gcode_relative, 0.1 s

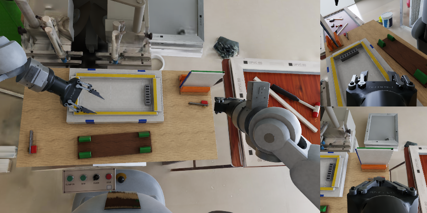R 376 -281 376, 51 3 -86, 5 -100 -1, 0. L 364 88 276, -19 -75 -63, -88 41 -23, 51. Camera 142 9 1068, 27 -15 -95, 0 -99 16

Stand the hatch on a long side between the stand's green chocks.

T1 G91 G1 X0.1 Y1.9 Z0.2 A0.3 B0.0 C0.1 S0.0
T2 G91 G1 X-3.6 Y-4.1 Z-1.8 A-1.9 B2.2 C2.8 S51.9
